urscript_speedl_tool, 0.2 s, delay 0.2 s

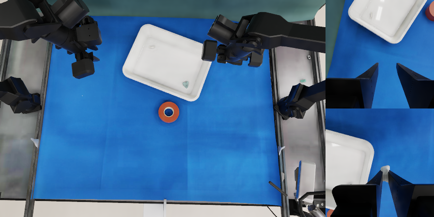R 235 696 313, -1 98 18, 99 3 -11, 9. L -197 647 305, 37 93 8, 19 1 -98, 34. Camera 791, 3 98 19, 100 -3 0

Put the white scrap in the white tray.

speedl(in_tool([-0.008, -0.256, 0.030, 0.17, 0.01, -1.33]), a=5) # right
rq_move(228) # right
speedl(in_tool([0.000, 0.000, 0.000, 0.00, 0.00, 0.00]), a=5) # left
rq_move(156) # left
